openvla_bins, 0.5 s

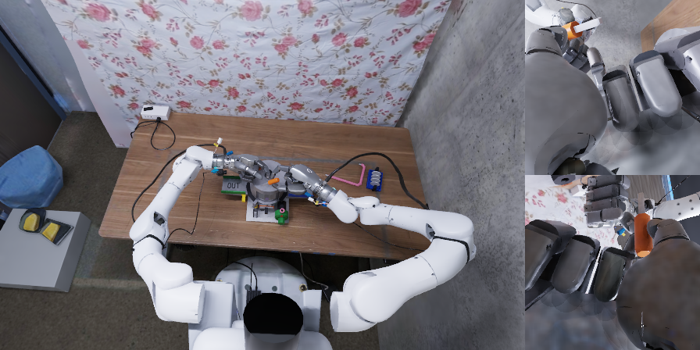R 38 23 1090, -85 25 46, 18 96 -20, 15, tips -54 -151 227, -54 -174 228, -21 -142 134, -1 -145 130, 17 -145 120. L 6 10 1119, 51 71 -49, 70 -1 72, 28, tips -77 148 215, -76 186 216, -35 150 115, -15 151 116, 7 157 113. Camera 1264, 2 -51 -86

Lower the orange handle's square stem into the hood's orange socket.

131 122 136 127 151 129 0 128 128 128 128 128 128 128 128 128 128 128 128 128 128 128 120 122 134 143 117 118 80 128 128 128 128 128 128 128 128 128 128 128 128 128 128 128
